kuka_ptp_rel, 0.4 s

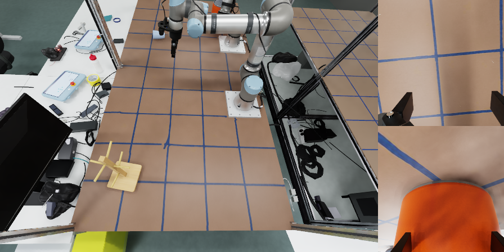R joints -20 -65 103 -80 -76 12, 63 -777 82, 46 59 -67, -79 61 0, 88. L joints -93 -93 -91 -80 90 0, 532 211 317, 9 -1 -100, -7 -100 0, 89. Camera 464 1126 1010, -4 -48 -88, -100 -1 5

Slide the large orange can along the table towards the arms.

R: PTP_REL {A1 2.29, A2 -0.66, A3 0.87, A4 -0.37, A5 0.22, A6 0.12}
R: GRIP(88.1)
